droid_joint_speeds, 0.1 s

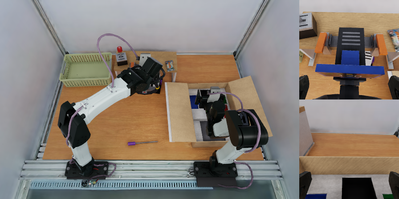R joints 3 93 12 71 5 -1, 374 -299 118, 99 -3 -17, -2 -100 3, 92. L joints -46 102 97 -43 -35 -33, 392 34 259, 79 1 -62, 0 -100 -1, 92. Camera -167 3 961, 50 0 -86, 0 -100 0

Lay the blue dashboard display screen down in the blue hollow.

[0.00, 0.00, 0.00, 0.00, 0.00, 0.00, 0.00, 0.04, 0.06, 0.01, 0.07, 0.04, 0.04, 0.00]
